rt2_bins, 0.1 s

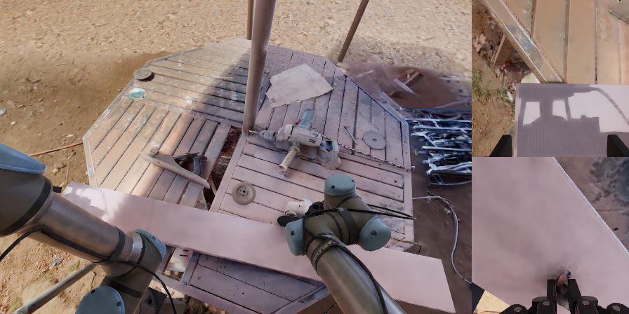R 371 -260 65, -31 -30 -90, 83 -56 -10, 15. L 245 751 102, 35 -39 -85, 7 -89 44, 87. Camera 125 2 901, 51 18 -84, 33 -94 0

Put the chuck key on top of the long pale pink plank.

0 128 128 128 128 128 128 172 128 128 128 128 128 128 1
